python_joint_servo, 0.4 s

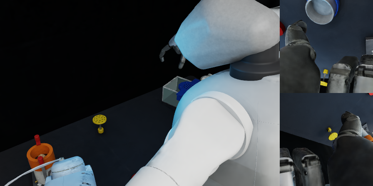R joints 135 -65 -30 109 -60 36 -27, 449 -224 301, -11 16 -98, -98 15 13, 95, tips -67 -39 198, -70 -150 199, -27 -76 98, -7 -80 92, 11 -87 83. L joints 123 -102 -56 119 -108 10 -10, 326 343 90, 0 -14 -99, 99 15 -2, 97, tips -63 43 197, -67 158 196, -22 76 100, -3 78 94, 16 85 83. Camera -194 547 797, 63 -56 -55, -66 -75 0
right.servo_j([2.355, -1.133, -0.530, 1.899, -1.042, 0.623, -0.478])
right.gripper.move(0.095)
right.move_thumb(-0.067, -0.039, 0.198)
right.move_index(-0.070, -0.150, 0.199)
right.move_middle(-0.027, -0.076, 0.098)
right.move_ring(-0.007, -0.080, 0.092)
right.move_little(0.011, -0.087, 0.083)
left.servo_j([2.152, -1.787, -0.976, 2.075, -1.887, 0.177, -0.166])
left.gripper.move(0.097)
left.move_thumb(-0.063, 0.043, 0.197)
left.move_index(-0.067, 0.158, 0.196)
left.move_middle(-0.022, 0.076, 0.100)
left.move_ring(-0.003, 0.078, 0.094)
left.move_little(0.016, 0.085, 0.083)

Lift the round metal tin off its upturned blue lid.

left.servo_j([2.156, -1.887, -1.101, 2.108, -2.026, 0.075, -0.133])
